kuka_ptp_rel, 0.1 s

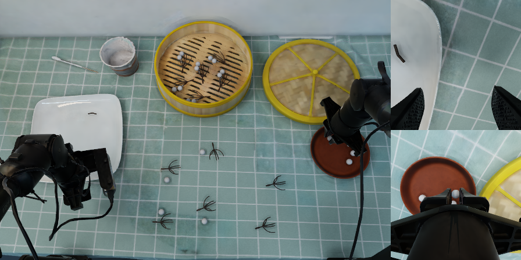R joints -2 104 -58 0 49 64, 314 -300 55, 1 0 -100, 90 43 1, 13. L joints -2 80 -34 -4 49 73, 191 280 70, 0 0 -100, -96 -29 0, 60. Camera -1 0 855, 38 3 -92, 1 -100 -3

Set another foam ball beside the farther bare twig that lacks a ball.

R: PTP_REL {A1 1.24, A2 -0.43, A3 0.70, A4 0.00, A5 -0.23, A6 0.51}
R: GRIP(7.4)
L: GRIP(60.2)
